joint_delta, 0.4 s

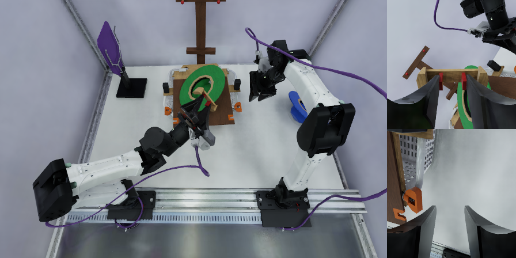R joints 6 108 102 -64 -13 1, 394 -219 163, 30 26 -92, 17 -96 -22, 40. L joints -60 66 34 51 -7 58, 242 2 340, 59 -74 32, -27 -56 -78, 36. Camera -117 18 842, 47 4 -88, 0 -100 -4

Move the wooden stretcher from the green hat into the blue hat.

R580339191711921388499 L500500500500500500464
